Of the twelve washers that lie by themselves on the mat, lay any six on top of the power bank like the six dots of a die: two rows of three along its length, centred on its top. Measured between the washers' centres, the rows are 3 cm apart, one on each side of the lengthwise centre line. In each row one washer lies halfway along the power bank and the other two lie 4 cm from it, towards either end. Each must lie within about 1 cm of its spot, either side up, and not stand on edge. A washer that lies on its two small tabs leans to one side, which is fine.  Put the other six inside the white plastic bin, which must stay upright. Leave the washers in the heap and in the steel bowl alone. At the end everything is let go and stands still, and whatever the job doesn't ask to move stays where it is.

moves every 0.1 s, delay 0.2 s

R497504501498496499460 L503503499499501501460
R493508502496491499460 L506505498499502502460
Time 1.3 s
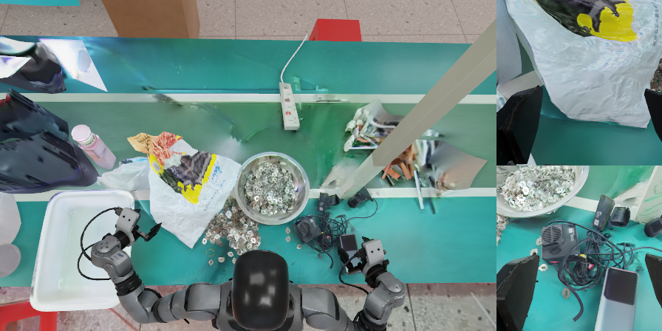C568 R577740284468558574594509534073e575733218 L424745304544559567586493450073e429732239

R484518505491479496463 L517513494497504505464
R476527505487469493481 L524519492496506508483e502500484
R466536503486459487493e522474512 L536527488494512511493e503498480
R459541500487453484500e522474520 L546531486493518511500
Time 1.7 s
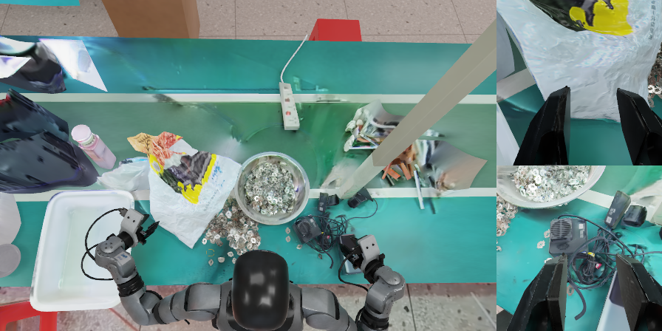C568 R572745286455566561585509553029e578730221 L428750302542565563585496447030e430733236

R456540497493450481500 L552532482494525511500
R456538494497449481500 L553534477493529511500
R461535493502450480500 L552532473493532510500
R465532492504450481500 L552530470493534508500
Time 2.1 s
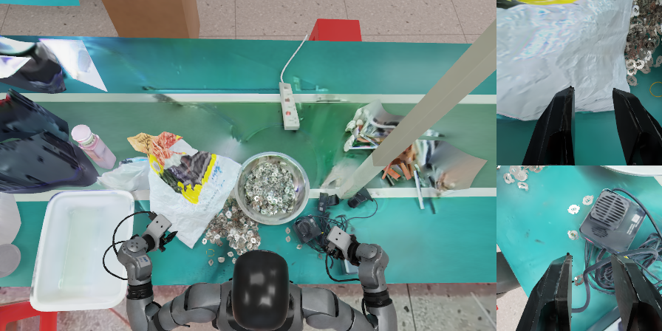C568 R557758285448582522542502591028e585723229 L445762295548576544568500427029e431732231

R472531492505452481500 L551528467494535507500
R478530492505452481500 L551527464495535506500
R487531494505451478500 L547525465497532505500
R494532496505450475500 L544523467498529504500
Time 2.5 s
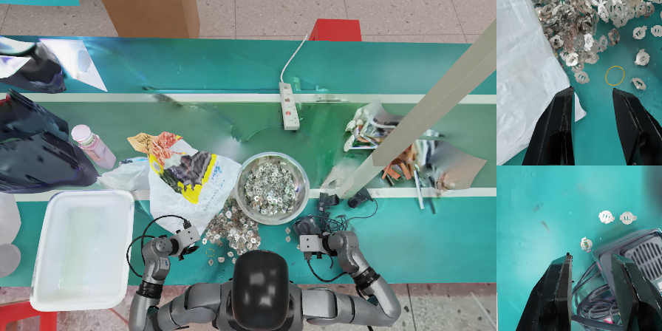C568 R545768285462592502483491598028e586721243 L462772284553583517533498406029e430731231

R501529499505457475500 L535520474500522503500
R506526500505463476500 L527518479501518502500
R507518501504476483500e495500519 L516514486501512501500
R505511501504484488500e497496514 L510510492501509500500
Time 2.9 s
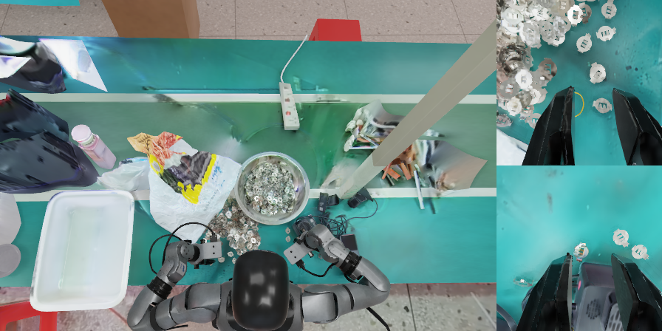C568 R543778284490599495433497574028e584724254 L474779275551586501505498400029e429731234

R503505500502493494500 L505506496500504500500
R500501501502497498500 L502503498
R497498503 L502501498
R497497504 L502501499
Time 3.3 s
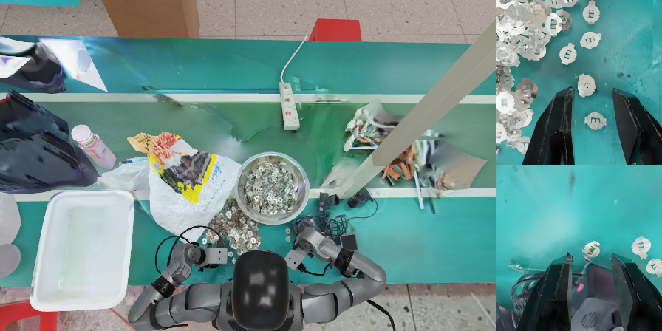C568 R545781284501600496423503564028e583725258 L476781273551586498498499400029e429731235

R497497504 L502501499
R497497504 L502500499e498497502
R498497503
R498498502 L502500499
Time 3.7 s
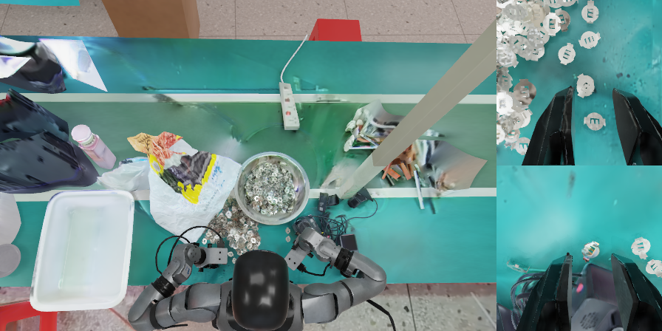C568 R545781284501600497423502564028e583725258 L476781273550587498498499400029e429731236

R499499501 L503499499
hold
hold
hold
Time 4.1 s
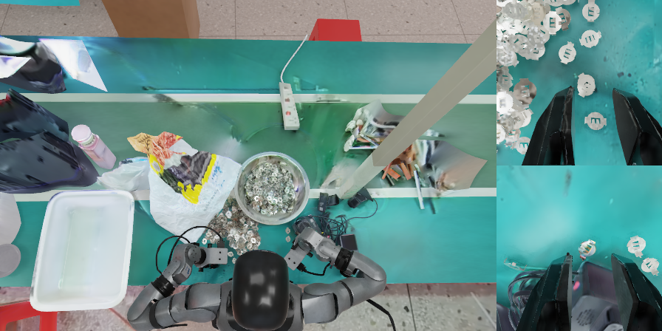C568 R544780284500600498423501563028e583724258 L476781273550586498498499400029e429731236

hold
hold
R503504502 L500508502
R506508504 L500515503
R508514505 L499520503
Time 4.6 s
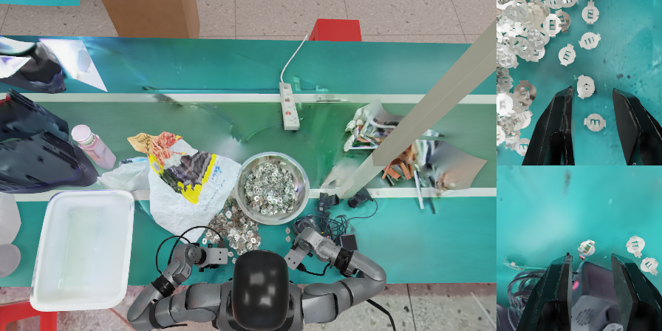C568 R544781285500600499423501564028e583725258 L477782273551586498497499400029e429732236

R508517503 L499520502
R506518501 L499517501
R504516499 L498513500
R502512498e498501504 L498508499
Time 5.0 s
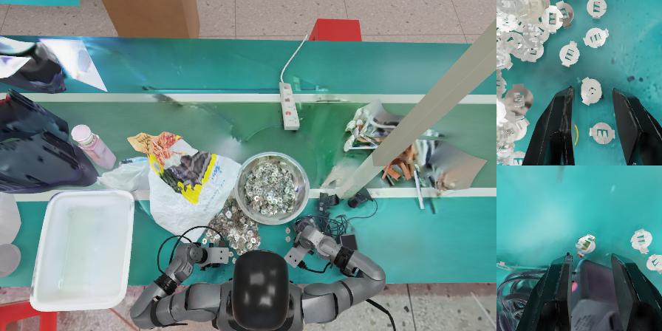C568 R546785287500600499423500564028e582725258 L477788274551586498498499400029e430733237

R502510498e499500504 L499504500
R502506498 L499502500
R503504498 L499502500
R503503498 L499502500
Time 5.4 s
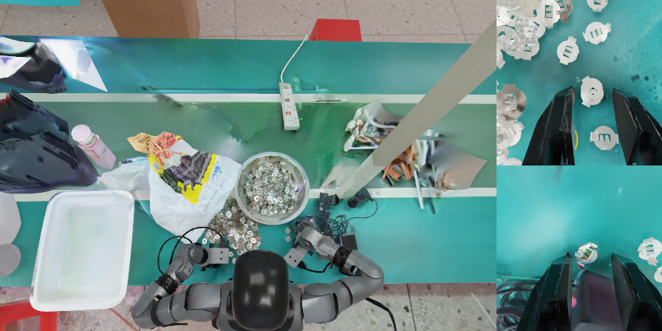C568 R546788287500600499422500563028e582726259 L477789274551586498497499400029e431734237

R502503498 L499502500
R502503498 L498502500
R502503498 L498502500
R502503498 L499502500
R503503498 L498502500
R502503497498501499472 L498503500500500500472
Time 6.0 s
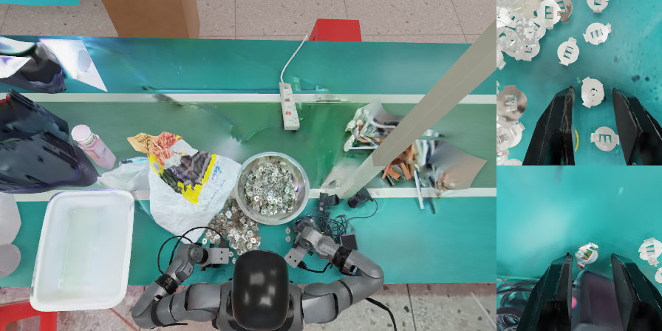C568 R546788287500600499422500563028e582726259 L477789274551586498497499400029e431734237

R501503497498501499472 L497503500500500500472
R501503497498501500486 L497503502500499501485
R501503497498501500486 L497503501499498501485
R501503497499500500486 L497503501499498501485
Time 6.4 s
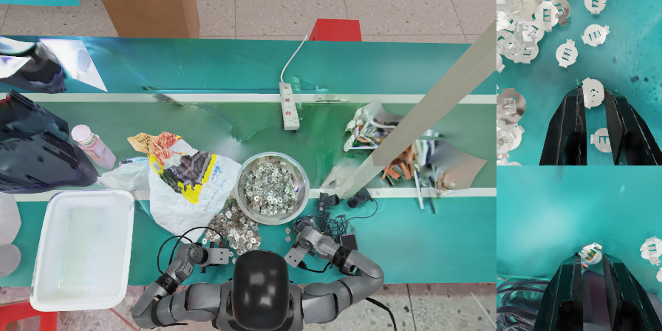C568 R546788287501600499422501563016e582726259 L477789274552585497495500400016e431734237

R501503498 L497503501
R501503497 L497503501
R501503497 L496503501
R501503497 L496503501
R501503497 L496503501
R501500497 L496496501
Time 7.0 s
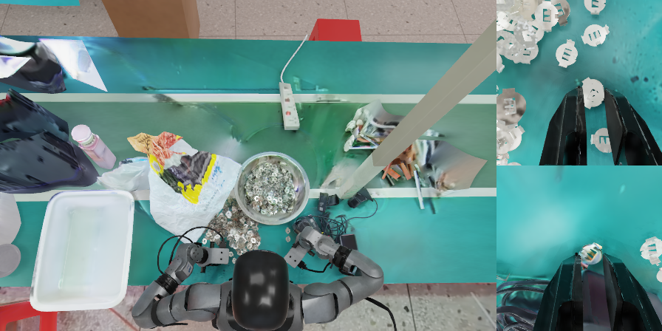C568 R546788287501600499422501563016e582726259 L477789274552585497495499400016e431734237

R501497497 L497490501
R500492496498501501490 L489481503499494502490
R500488497 L486475504499490501490
R499483494496501502490 L467475508499485503490
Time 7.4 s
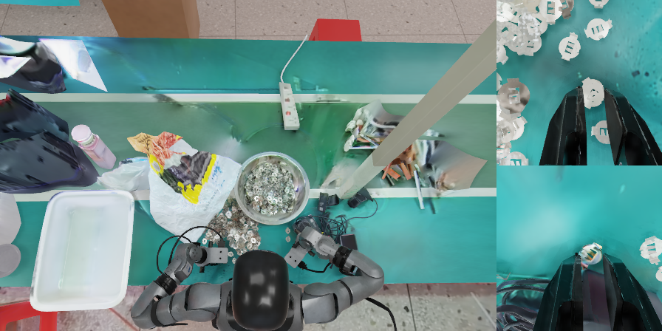C568 R546787287500600500422501563016e582725259 L476787274551586498499499400016e430732236

R497479491495500504490 L454476513500481503490
R497471488495501505490 L439475517501478504490
R498465486494503505490 L431473520503477505490
R504462488495507503490 L426470519504476507490
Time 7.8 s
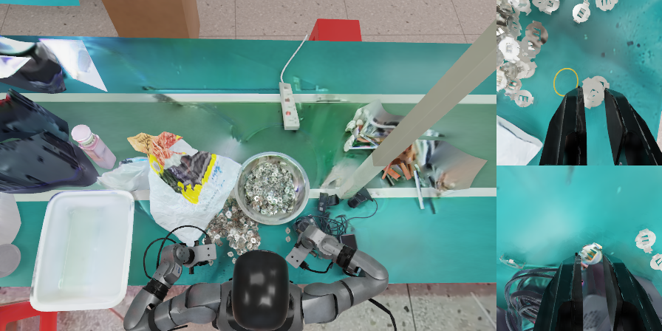C568 R547780285498600496423501564016e584720258 L461780275547588505520495402016e428726231

R509462491495510502490 L425468518504475508490
R518466497496513500490 L425466514505474509490
R523470501496515500490e503463488 L424465511505474509490
R532478506497519499490e501467487 L423465507506473511490
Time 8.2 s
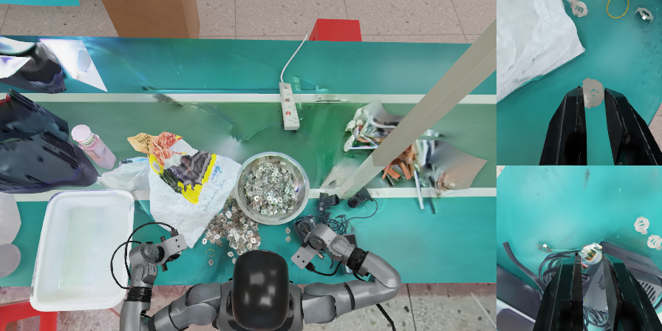C568 R552765282497600491431504573016e587708254 L433769280533592520551501414016e428721226

R538485510497522499490 L422466505506471512490e496481502
R542495511498524500490 L420473500507469514490e496482502
R545500514500524499490 L418479498508467516490
R545508512501523500490 L420496495510466516490
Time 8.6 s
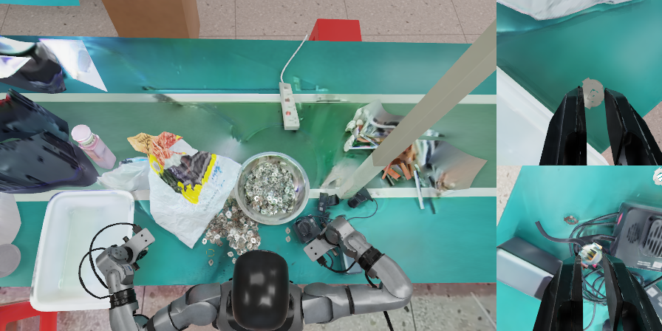C568 R566761286498599489452508587016e588701250 L407761281510594532575514435016e427718227

R543513510501522501490 L420510491508465516490
R538517505501520502490 L431531487506467514490
R531519504503517502490 L441546483504469512490
R523518502503514502490 L460549485502477509490
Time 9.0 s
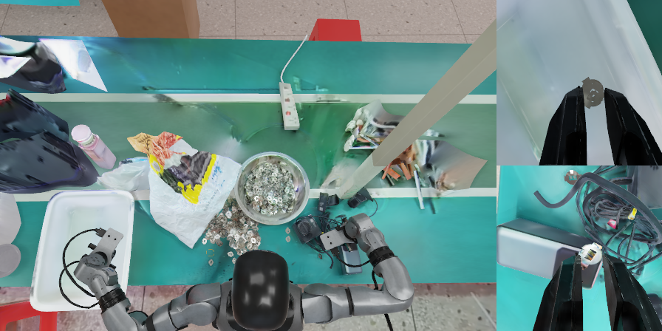C568 R579766289495600492474507596016e588701249 L383766280480589541590533472016e427721230

R517516501503512502490 L472546485499483507490
R511511500502509502490 L484533488498490505490
R507508499501506501490 L490522490498493504490
R504503500501504501490 L493510493498497503490
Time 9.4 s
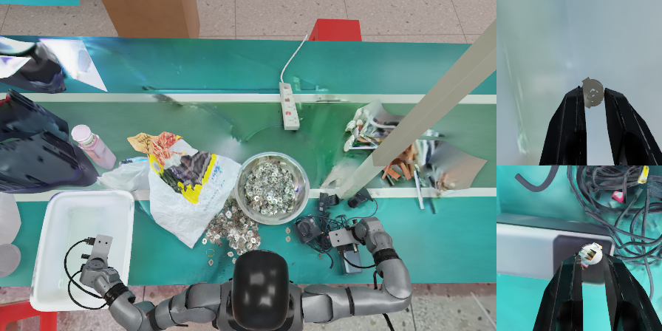C568 R584772289492600495484504599016e588703249 L375781278467586538592539490016e428727235

R504501500 L495502495
R505500499 L495498496
R504500499 L496497498
R504500499 L496497499
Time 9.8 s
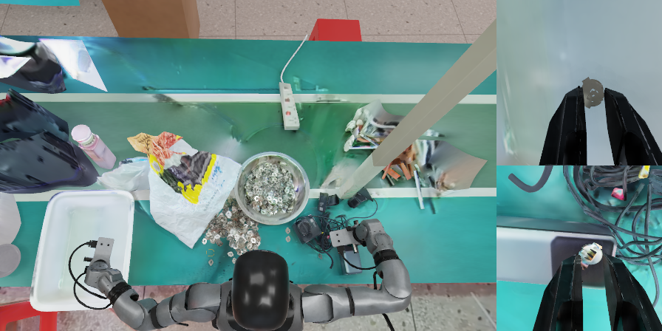C568 R584773289491600496485502599016e588704249 L374784276466587536591540492016e428730236

R504499499 L496497499
R503499499 L496497498
L497497499
L498498500
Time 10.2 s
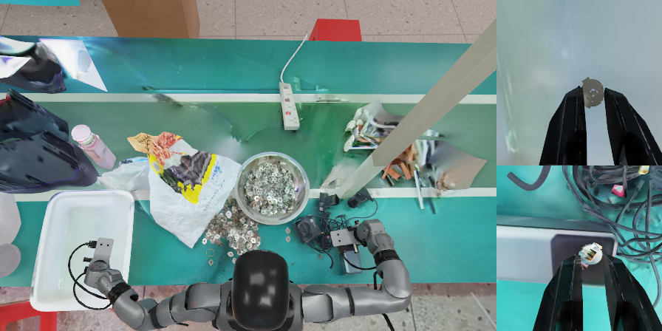C568 R584773289491599496487503599016e588704249 L374784276465586536591541491016e428729236

L499498501
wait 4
R501504499 L500500500500500500514
R501509498 L500500500500500500510
R501509499 L501500500500500500507
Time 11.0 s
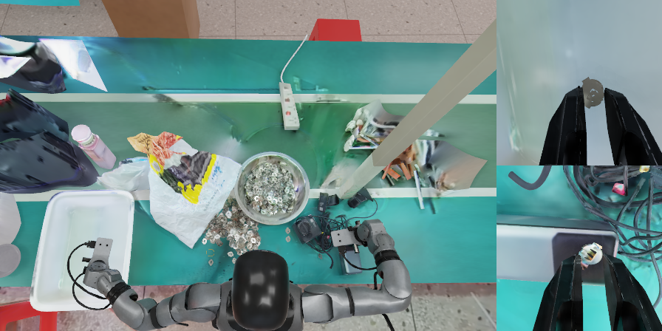C568 R585773289491600496487503599016e588704249 L373783276464586536591541492018e428729236

R499508499
R500505500500499499514
R500503500500499500510
R500502500500499500506
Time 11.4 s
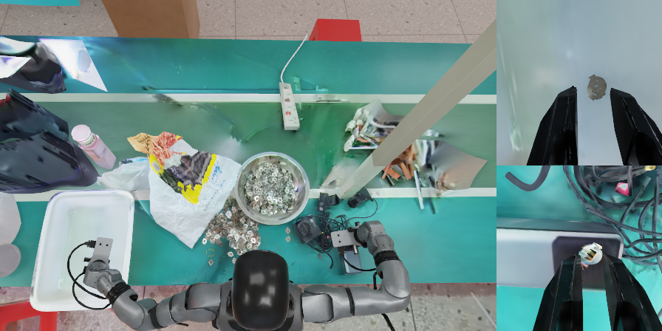C568 R585775289490599496488503599021e588705249 L373783276464586536591541492026e428729236

hold
R499502500
R499502500
R499499500 L500493500500501499500
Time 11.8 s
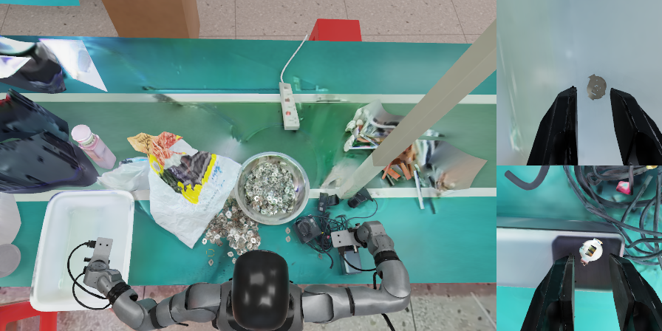C568 R585775289490599496488502599025e588705249 L373783276464586536591541491026e428729235

R500495500 L501486500500502498500
R499490500 L508468503500507494500
R500486501 L515453507500512490500
R496487498498496499506 L534445513501521485500
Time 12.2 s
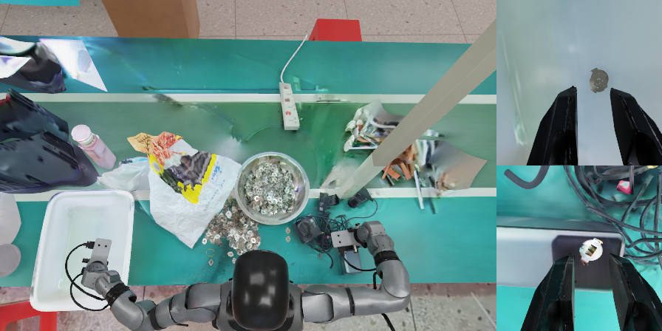C568 R586774288492600496488503599025e588704249 L374776274469588535592538486026e427724233

R494489495496492498506 L551446517503527481500
R490491489495487497500 L568461518505534479500
R488493483494484496500 L576473519507538479500
R484497477494481495500 L580493514506539481500
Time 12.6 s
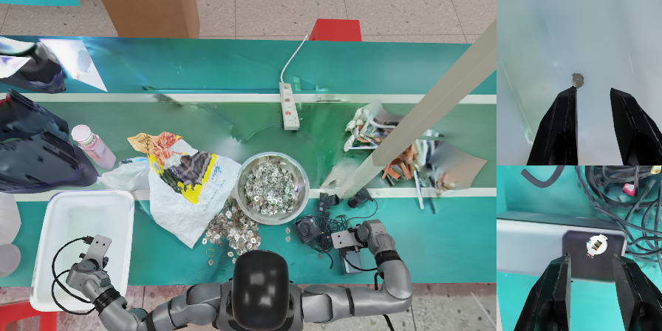C568 R584771286493599492481507598030e588701248 L388762277496592539590520461026e426718229

R480501473494479495500 L580506508505539483500
R478504473496479496500 L580518503503538485500
R476506474498478496500 L579524500502538487500e501504499
R475509476499477497500 L578527497501537490500e499501503
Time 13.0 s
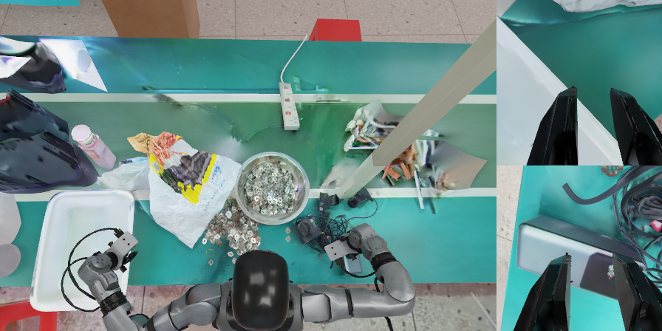C568 R578770278502599485459515590030e588698247 L416763281534586537565507425026e428719226

R474511478501476497500 L578528495500536491500
R476513485503477497500 L579527493499535494500
R476514490505478498500 L577527490498535497500
R482515499507480499500 L576525486497534501500
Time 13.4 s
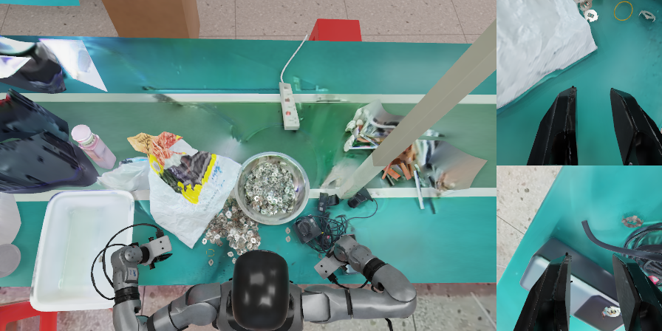C568 R569773270509599487436515575030e588698246 L443772281555582517526503404026e427721229

R486515504507482499500 L574523484497532504500
R491515511509485500500 L566519481497529507500
R494514514509487500500 L558517479497526508500
R499512515509491500500 L548514479498523510500
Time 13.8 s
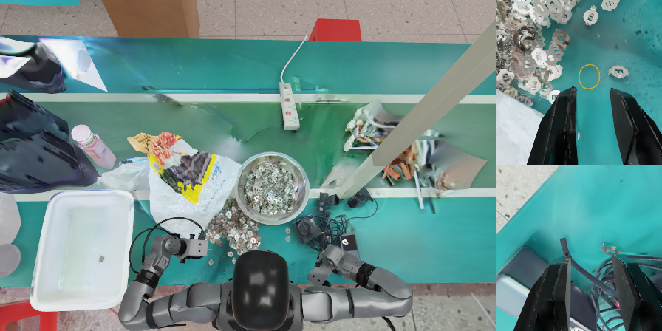C568 R564779273511599502420508560030e588705246 L472778279553585494481504402026e427726242

R500510513508493501500 L542512479498522511500
R500506508506495501500 L530511481499519512500
R499504502503496501500e500506495 L522511484500517511500
R498503498e500505495 L511510487500512509500
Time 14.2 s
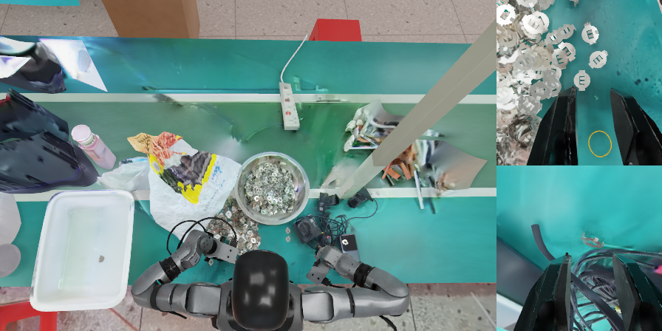C568 R564782278511599512417502555030e589708246 L485781276541590485459503409026e431733253

R497500501 L506508491500510507500
R497499503 L503504494500506504500
R497500500 L503501497500504501500
R497500500 L502500498e500497505
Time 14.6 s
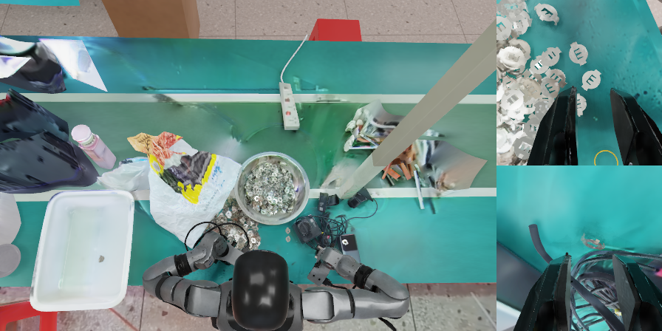C568 R564782277509599513416501554030e589709245 L487784274530593481449499414026e434737259

L503500498
L503500498
L504500497
L503499499
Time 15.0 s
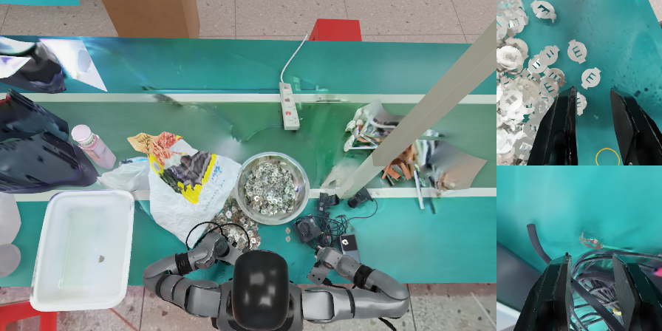C568 R564782277510599513416501554030e589709245 L487784274529594481448499415026e434737260

L502499499
hold
hold
hold
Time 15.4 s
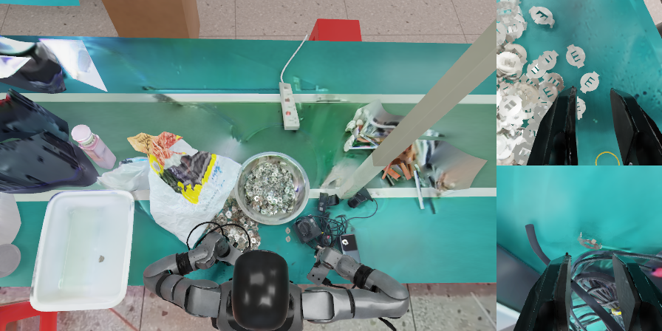C568 R564782277509599513415501553030e589709245 L488784273530593480447499415026e435737260

hold
R501506500 L501506500500499500507
R501511501 L502511500500499500507
R503514501 L500515501
R505514501 L499515501
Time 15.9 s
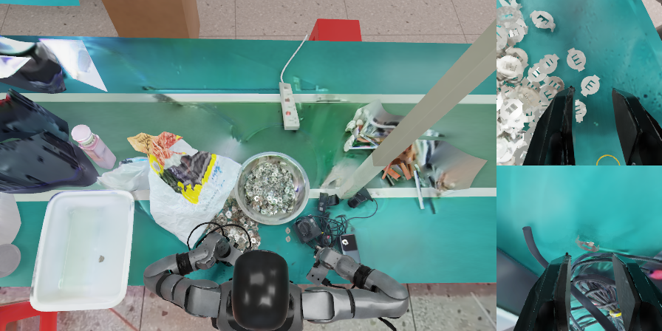C568 R563785277508599513415500553030e589711245 L489785273531593480447499415032e435737260

R504511500 L498513501
R503509500 L498510500
R503505500501501499470 L498506500501500501468
R502503500501501499470 L499504500501500501468
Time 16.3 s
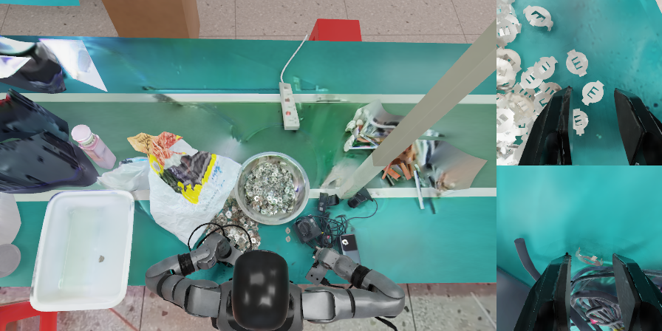C568 R563788277509599513415501553030e588714245 L489789273531593480448499415032e436738259

R501503499500501500481 L499503501500500501483
R502503499500502500481 L499503501501500501485
R501503499500502500481 L498503501500499500485
R501503499 L498503501501499500485
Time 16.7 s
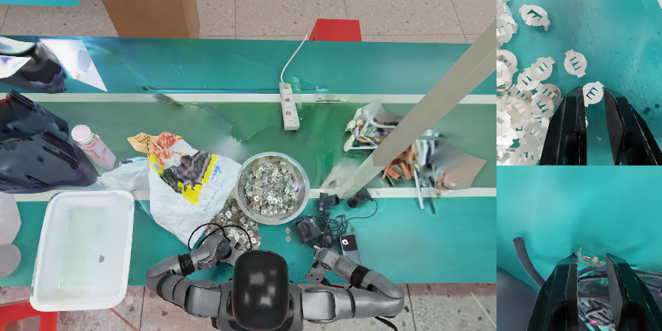C568 R564788278510599513415501552020e588714245 L489789273530593480447499415016e436739259

R501503499 L498503501
R501503499 L498503501
R501503499 L498503501
R502503499 L498503501
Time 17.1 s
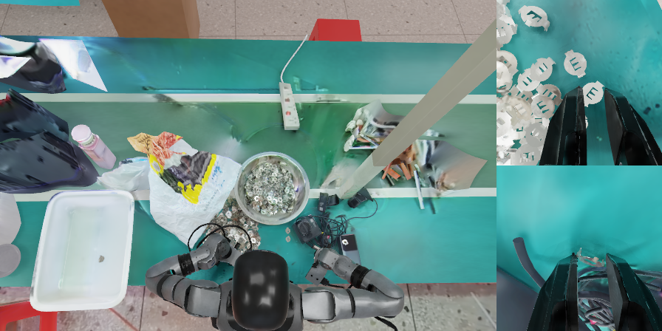C568 R564788278510599513415502552020e588714245 L489789273530593480446500416016e436738259

R501503499 L498503501
R501503499 L498503501
R501503499 L498503501
R501503499 L498503501
R501500499 L498496501
R501497499 L498489501
R501493498 L493483502499492503490
R501490498498500501490 L489480504498486504490
R499488492495499501490 L471480508496476507490
R497488486492498501490 L456482512496469509490
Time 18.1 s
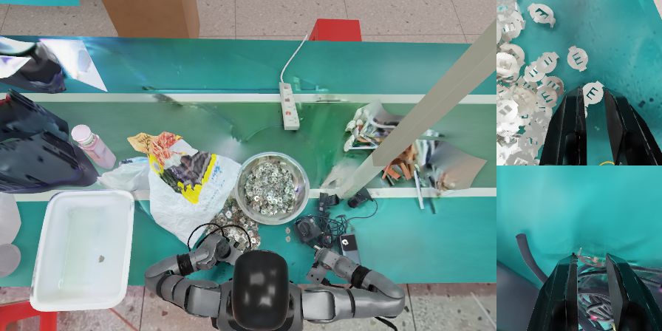C568 R564786278511599514415502552020e588712245 L487785274530594482453498412016e434736258

R499484482490498501490 L443483517497466510490
R502481480489498501490 L439482521499466509490e480462479
R509480485489500501490 L433480524501466510490e483458480
R512481491490501502490 L431477527502465511490
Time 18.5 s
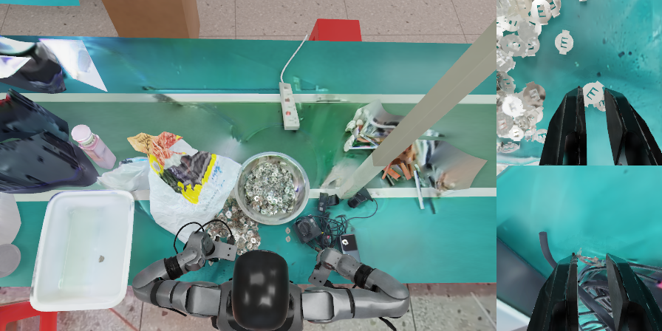C568 R566780272511599503413509549020e588705246 L465779276522597486496487401016e428726251

R521483501493503503490 L430474528504467512490
R528484507494504503490 L427471529506468514490
R530488512497505503490 L425468526507469516490
R530490514499506504490 L424466524508471517490
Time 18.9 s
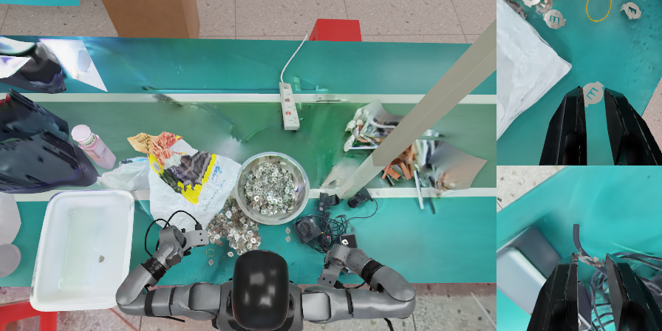C568 R572774272510599494413511548020e588698246 L443773281511599491532488406016e424716246

R529494514502506504490 L421465520509472518490
R526497513504506504490 L418466516510473519490e500483499
R519500510505505504490 L416471510512474519490e500488497
R516502508505504503490 L416475507515474518490
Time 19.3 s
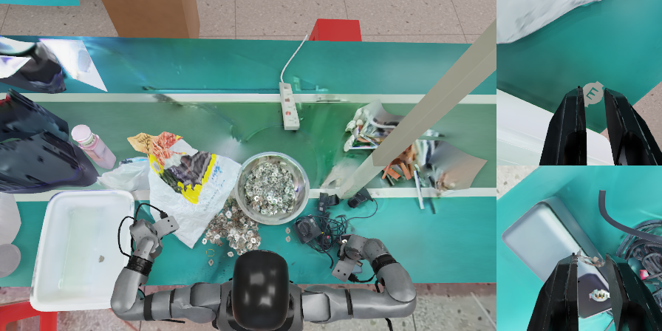C568 R580773276504600494415506553020e587697246 L418764285494600497562501422016e424711244

R511502506504503501490 L418490501519474516490
R508502503503503501490 L417505493521473515490
R505501502 L427526487521474511490
R505500501 L437541484520475509490
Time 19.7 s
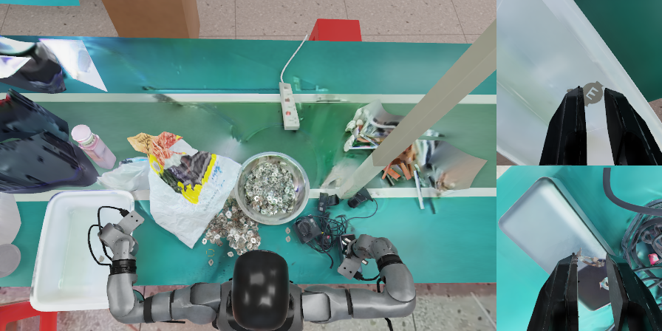C568 R583774278500600498416501555020e588698246 L391762287475596513580528448016e424713242

R505499501 L457546485516480506490
R505499501 L470543486512485505490
R505499501 L482529490506491504490
R505499501 L487518492503494504490
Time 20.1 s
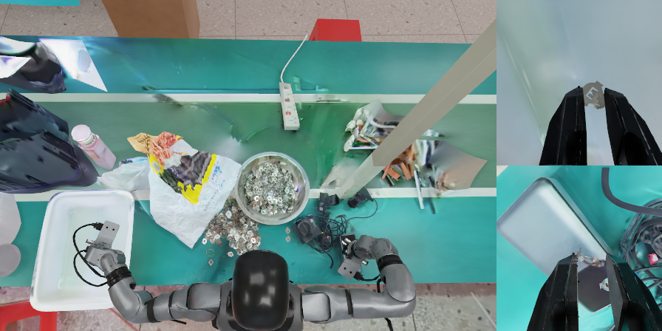C568 R583774278499600499417500555020e588698246 L376779284464589527588542478016e426725242

R503499501 L490507493500497504490
R502499501 L492501494499498503490
L493497495
L494497495
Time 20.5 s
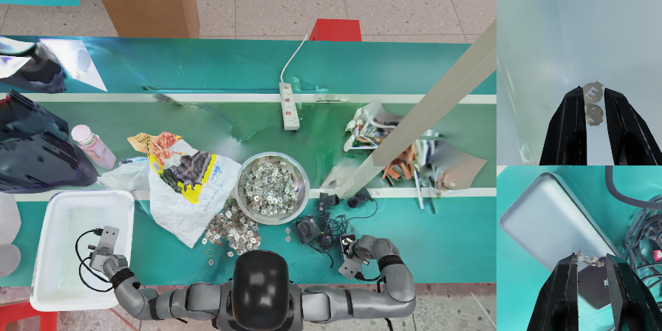C568 R584774278500600499418500557020e588697246 L375784283462588529588544484016e428729243

L494496495
L494496495
L495497496
L496497497
L498497499
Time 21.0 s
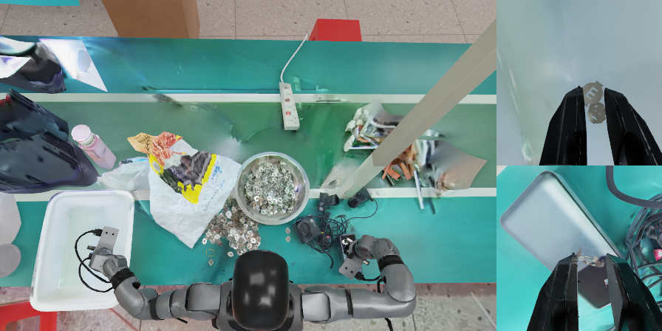C568 R585774278500600499418501557020e588697246 L374784282460588527588545484016e428729243

L499498500
hold
hold
hold
